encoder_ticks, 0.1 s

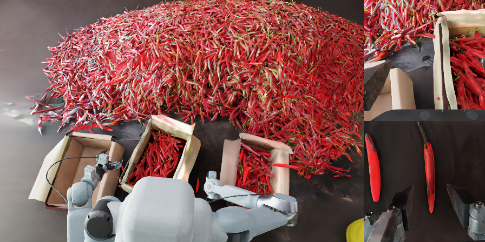R joints -36 35 -61 107 105 -13 57, 211 -233 63, 9 -7 -99, 1 -100 8, 42. L joints 115 -76 -73 -136 -20 34 38, 304 337 393, 80 -19 -57, -23 -97 0, 101. Camera 33 -37 1537, 40 3 -92, 10 -99 2
1638,2448,1359,3260,3248,1906,2692,42,3361,1180,1215,499,1819,2430,2475,101

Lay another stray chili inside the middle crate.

1626,2477,1351,3197,3230,1911,2661,34,3361,1180,1215,499,1819,2430,2475,101
